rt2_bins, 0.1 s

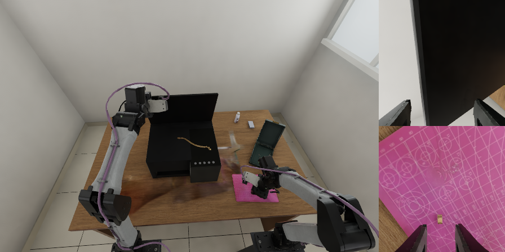R 214 -265 44, 11 18 -98, 83 -56 -1, 22. L 511 239 427, 92 0 -39, -39 0 -92, 49. Camera -80 76 898, 67 -3 -74, -6 -100 -1

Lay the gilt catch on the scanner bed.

0 128 128 128 128 128 128 192 128 128 128 128 128 128 119
